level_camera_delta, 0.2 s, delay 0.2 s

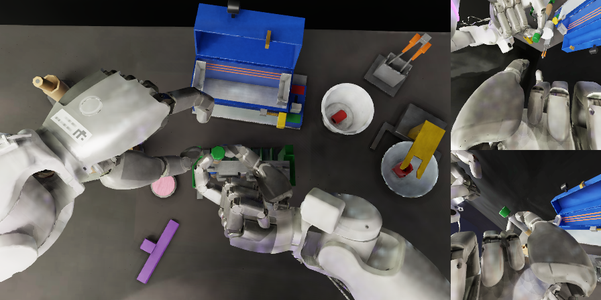R -17 583 92, -49 -39 78, 84 4 55, 11, tips -48 -78 195, -46 -94 195, -29 -70 100, -9 -76 95, 9 -85 85. L -36 477 98, 58 81 4, 22 -21 95, 28, tips -46 78 194, -44 113 193, -23 78 97, -4 79 90, 17 85 83. Camera 866, -1 99 16, 100 1 0

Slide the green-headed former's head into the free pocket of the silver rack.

R541579439488517513489t500500500 L500500500500500500503t500501500i500499500m500500500r500500500
